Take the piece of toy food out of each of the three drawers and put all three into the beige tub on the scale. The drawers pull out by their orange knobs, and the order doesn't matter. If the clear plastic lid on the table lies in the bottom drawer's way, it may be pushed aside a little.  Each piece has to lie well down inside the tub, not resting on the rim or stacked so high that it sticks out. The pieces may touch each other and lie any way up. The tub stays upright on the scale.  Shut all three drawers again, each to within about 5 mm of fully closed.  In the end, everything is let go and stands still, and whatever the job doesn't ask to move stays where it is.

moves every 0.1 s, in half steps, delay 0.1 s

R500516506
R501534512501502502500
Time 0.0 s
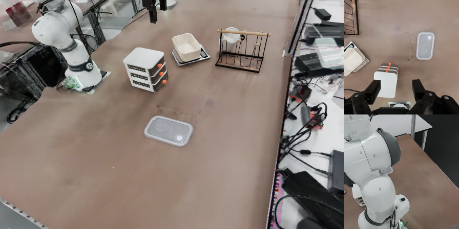C549 R478576431493600505463502407063e374510475

R503580532502506506494
R505618548502508508494
R505656565503512512491
R504676576506514513495
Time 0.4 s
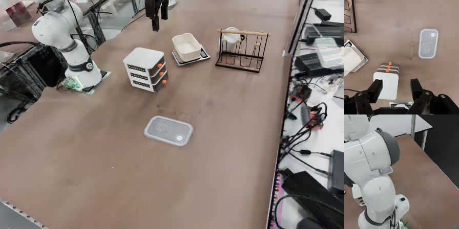C549 R478587435489599506462501408057e375511476

R503684580506514513491
R503684580505516511495
R497668573505516509493
R489654567505516509500
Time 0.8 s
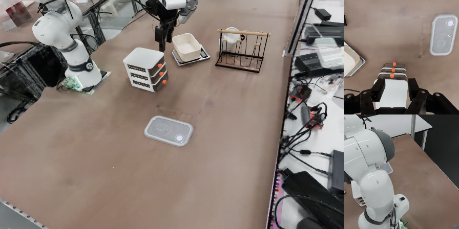C549 R478615446482598509457500410047e381512475

R484624554503512505500
R479600545503510503500
R476580540502508499500
R473572536499506498500
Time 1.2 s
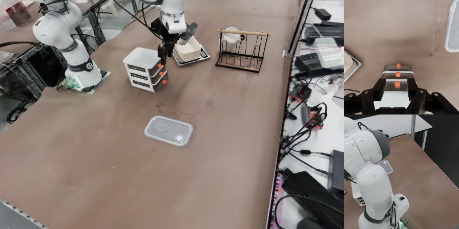C549 R475636453478597511454500411043e386514474

R467556525499506498500
R463542518499506498500
R473522509501506498500
R485508506501506496500
